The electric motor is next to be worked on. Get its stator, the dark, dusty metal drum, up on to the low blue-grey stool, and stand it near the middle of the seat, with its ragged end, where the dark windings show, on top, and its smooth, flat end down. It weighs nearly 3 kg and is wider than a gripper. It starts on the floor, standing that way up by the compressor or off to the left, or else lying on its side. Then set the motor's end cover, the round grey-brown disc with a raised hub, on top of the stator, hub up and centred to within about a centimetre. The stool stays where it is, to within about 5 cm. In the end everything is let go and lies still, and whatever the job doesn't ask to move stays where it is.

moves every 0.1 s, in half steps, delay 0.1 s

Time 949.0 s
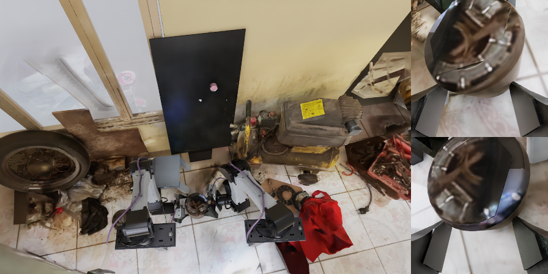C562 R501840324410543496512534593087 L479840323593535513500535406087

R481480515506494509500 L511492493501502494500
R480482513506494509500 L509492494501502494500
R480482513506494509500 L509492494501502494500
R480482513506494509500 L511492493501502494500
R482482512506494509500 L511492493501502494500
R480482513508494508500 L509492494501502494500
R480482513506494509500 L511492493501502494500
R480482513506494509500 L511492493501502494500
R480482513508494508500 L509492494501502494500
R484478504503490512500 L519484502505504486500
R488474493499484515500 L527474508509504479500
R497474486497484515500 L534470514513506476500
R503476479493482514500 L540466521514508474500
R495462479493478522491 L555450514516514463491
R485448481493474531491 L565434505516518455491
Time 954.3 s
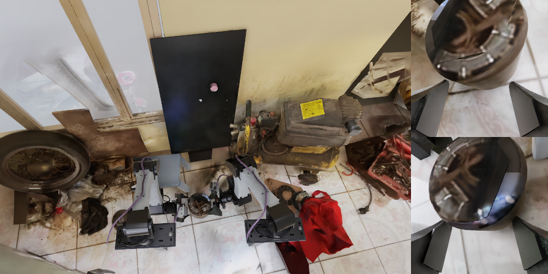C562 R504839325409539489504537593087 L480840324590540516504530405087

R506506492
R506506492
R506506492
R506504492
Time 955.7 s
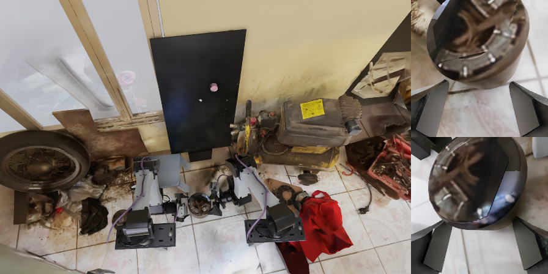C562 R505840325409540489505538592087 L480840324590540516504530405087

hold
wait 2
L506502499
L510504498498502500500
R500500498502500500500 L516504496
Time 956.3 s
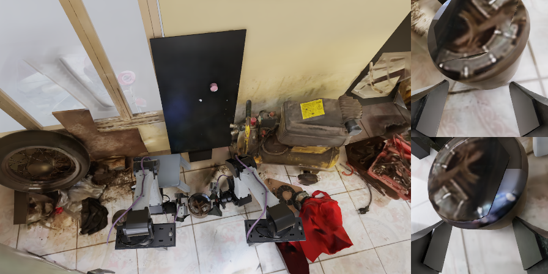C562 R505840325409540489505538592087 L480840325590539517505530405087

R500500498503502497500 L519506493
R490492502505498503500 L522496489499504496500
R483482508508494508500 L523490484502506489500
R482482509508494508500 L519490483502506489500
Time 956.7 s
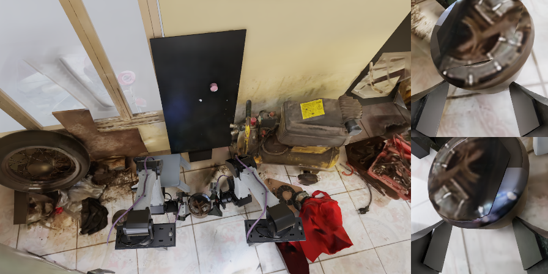C562 R505840325409541489506538592087 L482839325590540516504529404087

R482482509508494508500 L519492483502506489500
R482482509506494509500 L519492483502506489500
R482482509506494509500 L519492483503506489500
R482482509508494508500 L519490483503508489500
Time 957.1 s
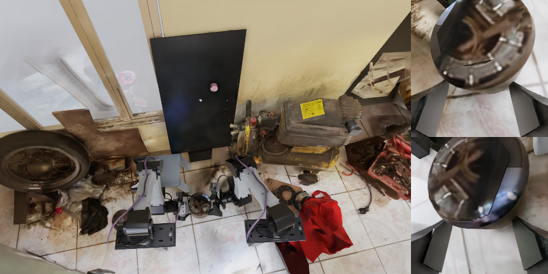C562 R505840325409541489506538592087 L482839325590540516504529404087

R482482509508494508500 L519490483503508489500
R483482508506494509500 L517492486503508489500
R485482506504494509500 L515492486502506491500
R485484506504494509500 L512494489500504492500
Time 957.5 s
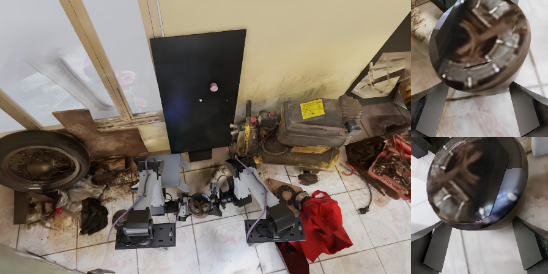C562 R505840325409541490506536593087 L483839324591538515504530405087

R485484506504494509500 L510496491501504494500
R485484506504494509500 L511496493501504494500
R485482506504494509500 L509496494501504494500
R485484506504494509500 L509496494501504494500
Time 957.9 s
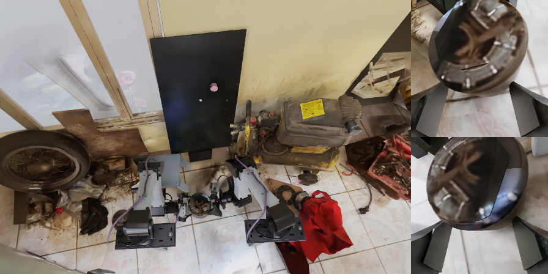C562 R505840325409541490506536593087 L483839324591537516504530405087

R485484506504494509500 L509496494499504496500
R485484506502494510500 L509498494499504496500
R485484506504494509500 L509498494499504496500
R485484506504494509500 L509498494499504496500
R485484506502494510500 L509496494501504496500
R485484506502494510500 L509498494499504496500
R485484506504494509500 L509498494499504496500
R477464499501490520490 L530474489502514481490
R471446493500486533490 L553452483505524468490
R470432487495482540490 L566442474500532459492
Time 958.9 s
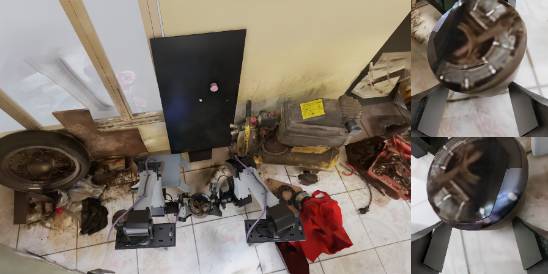C562 R505840325409542491507536593085 L484839323591538515504530405083

R468418479489478550491 L576430465496540450494
R500500500500500500492 L500500500500500500494
R500500500500500500494 L500500500500500500500
R493506504500498500494 L491504504
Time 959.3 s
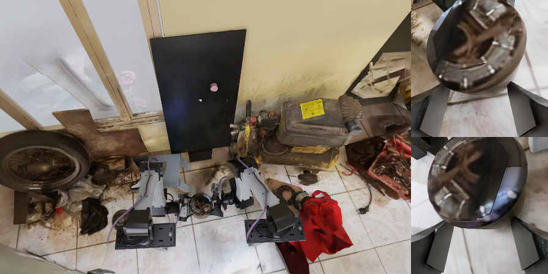C562 R507840325409541494510536593082 L485839323591538514502529404081

R492506508500498502494 L493504504
R506510507498498499514 L482510509500496502514
R518514508497500495507 L471516517501492506509
R531518507494502493505 L463520519498488509507
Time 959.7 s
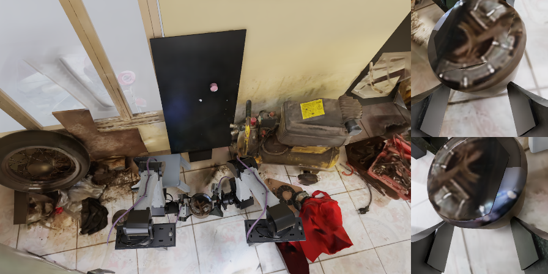C562 R506840325409540492508535593086 L484838324592535515503531405086

R540520505493506489500 L457530517495484514500
R539518509493508489500 L460532512494486516500
R529514509494506491500 L470530505492492516500
R518510508494504493500 L476528495489494515500
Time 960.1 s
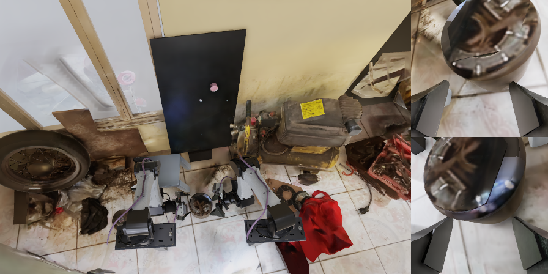C562 R509842325409541492508535593086 L481838327592535520508533406087

R508504508497502495500 L484526492489498515500
R503500512497500497500 L489524490491500513500
R501500512 L489522490491502513500
R497498513498500499500 L493522487493502512500
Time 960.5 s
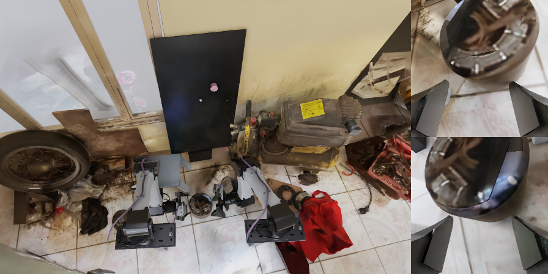C562 R509842324409541492508536593086 L481839326592535519507533406087

R493496512498498499500 L496518484492504510500
R493496512 L497518486492504510500
R496498515 L491518490493502512500
R501498520 L487520491491500513500
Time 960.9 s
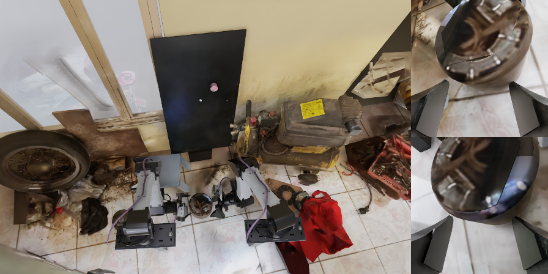C562 R508841322409540489505536593086 L483838325592534517505534406087

R501498520 L486520493491498513500
R501498520 L486520493491498513500
R501498520 L486520495491498513500
R501498520 L486520495491498513500
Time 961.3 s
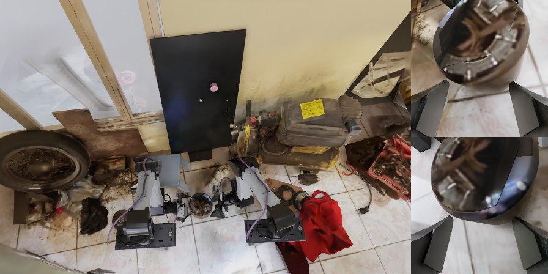C562 R508841323409540489505537593086 L483839324592535516503533406087

R499498521 L485518499490496511500
R500500518 L488514503494496510500
R503502512 L492508508498498507500
R506506501 L495504512
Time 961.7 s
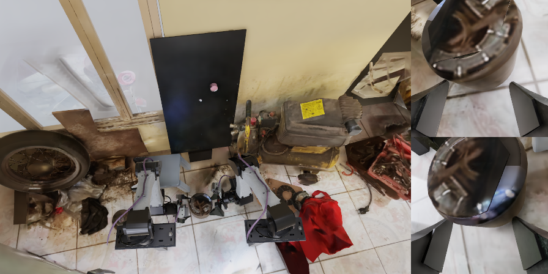C562 R507840325409540489505536593086 L482841322591539514502530405087

R507508494 L497500511
R505508495 L498498507
R505506497
R505506497
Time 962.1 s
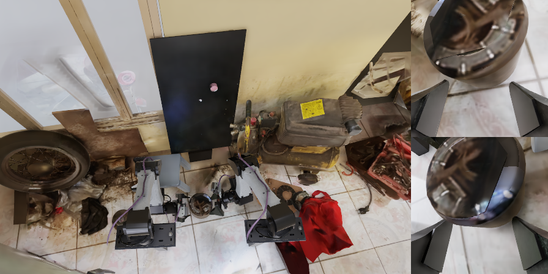C562 R507840325409541489505537593086 L481841323590540515503530405087

R505506495
R503504495
R503504495
R503502495
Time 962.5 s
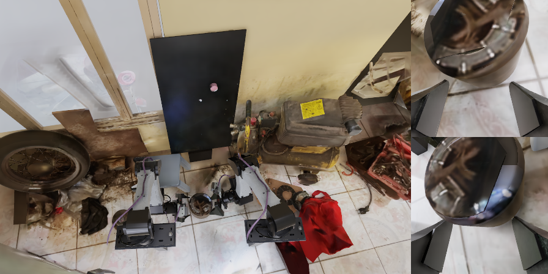C562 R507841326410541490506537593086 L481841323590540515503530405087

R503502495
R503502495
R503502495
R503502495
R503502495
R501502494
R501502494
R506504492500504500500 L501502506502500501500
R515506492500508498500 L500506510503498503500
R520508491500512498500 L497508515505498505500
R523506492501516498500 L496510517508496506500
R515502494504512499500 L497510513506496507500
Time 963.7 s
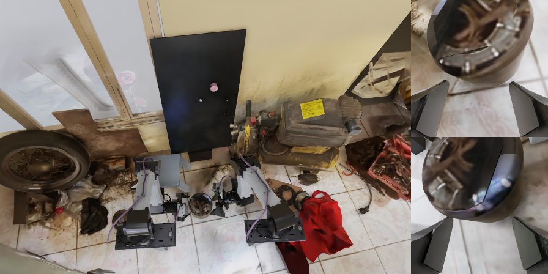C562 R510842325410542493510538592086 L481841325590540516503531405087

R505498497504506499500 L497510505504496507500
R499496502 L500508498
R491492504507498502500 L506506490501502504500
R486490501505496505500 L512506483499506502500
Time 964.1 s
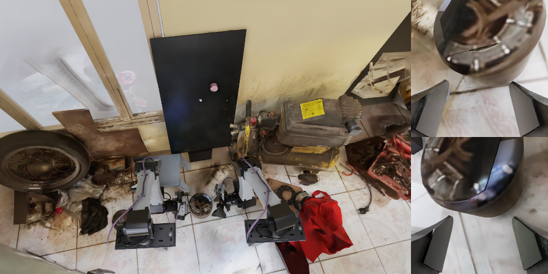C562 R511842324410543496514538591086 L481841327589541518504533406087

R487490499505496505500 L510506483
R483488498505494505500 L512504483500506502500
R478488495504492507500 L512502483500506500500
R480488495503492505500 L512502483
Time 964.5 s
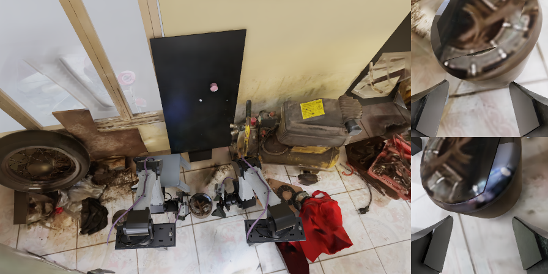C562 R510842324410543495513538592086 L482841326590541515501533406087

R483488498503494505500 L508502484
R486488501505496505500 L507502486
R488488503506496507500 L505502486
R488490503506496507500 L505502486
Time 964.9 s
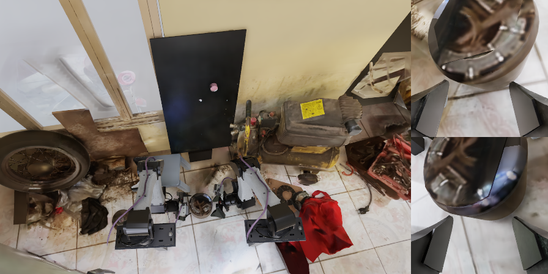C562 R510842324410543495512538592086 L482841326590541515500533406087

R488490501505496505500 L505502486
R490490500503496505500 L505502486
R491492498503496503500 L503502487
R496494499 L501502485
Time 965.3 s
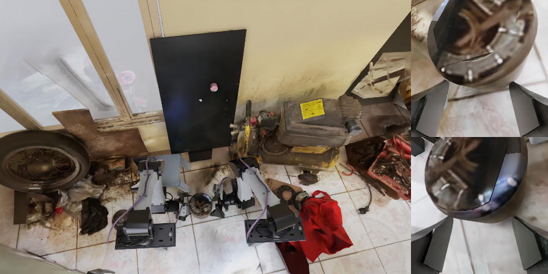C562 R509841324409542494511536593086 L483841326590541514499534406087

R498496499 L501504485
R499496496 L501504485
L501504485
L499502486
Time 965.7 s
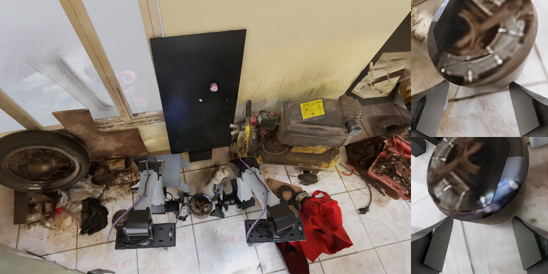C562 R508841324409541494510536593086 L483841326590541514499534406087

L500502490
R499500504 L499500496
hold
R499500504
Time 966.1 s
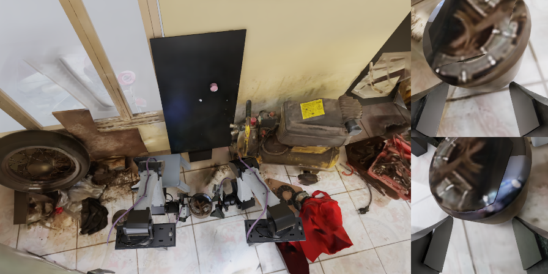C562 R508841323409541494510536593086 L483841324590541514500533406087

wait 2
R493496506 L504500499
R488492509 L508500498
R484492512 L509500496
R483492516502504500500 L511500495500502502500
R484492518 L508500498
R482494519 L506502501
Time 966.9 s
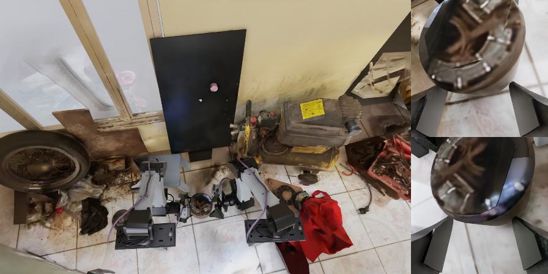C562 R507841323409542494511538592086 L485841323590541513498533406087

R480492519507500504500 L508498498500502498500
R477490522510498506500 L513496493499504496500
R475488523510494506500 L516492488498506492500
R476488520510494506500 L516492488498506492500
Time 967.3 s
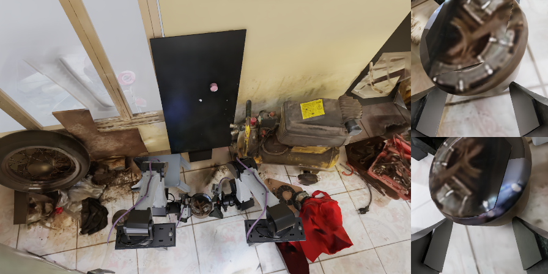C562 R507840323409542495513540591086 L485841324590541513498533406087

R478488518510494506500 L516492488498506492500
R478488518510494506500 L516492488498506492500
R478488518510494506500 L516492488498506492500
R478488518510494506500 L514492488498506492500
R478488518510494506500 L514492488498506492500
R478490518512494505500 L516492488498506492500
R478488518512494505500 L514492488498506492500
R478488518512494505500 L514492488498506492500
